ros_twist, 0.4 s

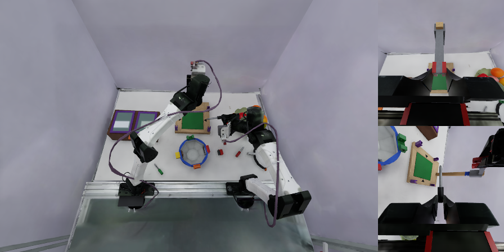R 311 -169 287, 54 72 -44, 52 13 85, 16. L 457 -22 372, 96 -4 -28, -4 -100 0, 34. Camera -132 25 973, 50 -2 -87, -1 -100 2

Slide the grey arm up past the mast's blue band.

right_twist: {linear: {x: 0.114, y: 0.004, z: -0.003}, angular: {x: 0.05, y: -0.31, z: -0.02}}
right_gripper: {position: 0.000}
left_twist: {linear: {x: -0.004, y: 0.003, z: 0.002}, angular: {x: -0.01, y: 0.01, z: 0.00}}
left_gripper: {position: 0.024}
